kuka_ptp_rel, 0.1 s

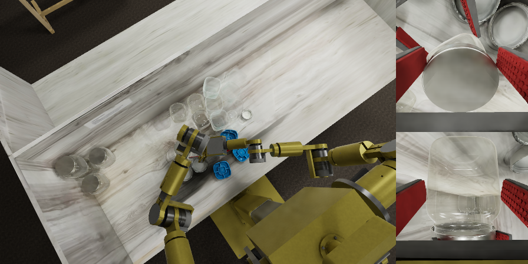R joints -83 103 -149 80 -5 -35 5, 497 126 62, 47 72 -51, -84 55 0, 80. L joints -141 -100 151 -67 -41 103 88, 491 141 116, -4 2 -100, -50 87 4, 76. Camera 333 186 1257, 18 -12 -98, -57 -82 0

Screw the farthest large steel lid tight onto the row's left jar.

R: PTP_REL {A1 -0.27, A2 -0.36, A3 -0.11, A4 0.90, A5 -0.05, A6 -0.54, A7 0.11}
R: GRIP(82.7)
L: GRIP(66.1)
